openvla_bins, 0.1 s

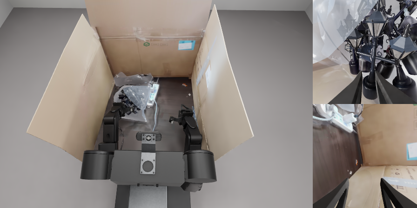R 156 29 1153, -21 -66 72, 16 -75 -64, 51. L -234 4 1301, 14 -39 91, 10 92 38, 21. Camera 1207, -1 -49 -87

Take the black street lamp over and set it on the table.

128 128 128 128 128 128 132 128 128 129 128 128 128 56
